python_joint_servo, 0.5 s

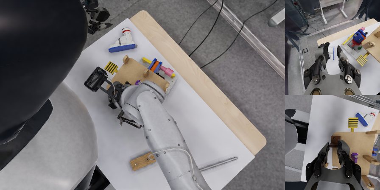R joints -39 -59 11 -113 -44 -26 60, 231 61 217, -10 53 -84, 97 24 3, 25. L joints 8 -11 42 -118 15 21 25, 374 269 250, 80 -37 -47, -42 -91 0, 22. Camera 142 -192 1115, 17 20 -96, 76 -65 0
right.servo_j([-0.675, -1.022, 0.194, -1.972, -0.761, -0.456, 1.050])
right.gripper.move(0.025)
left.servo_j([0.142, -0.196, 0.731, -2.055, 0.262, 0.367, 0.444])
left.gripper.move(0.022)

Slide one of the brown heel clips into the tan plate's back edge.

right.servo_j([-0.662, -1.026, 0.200, -1.966, -0.753, -0.454, 1.057])
right.gripper.move(0.000)
left.gripper.move(0.023)
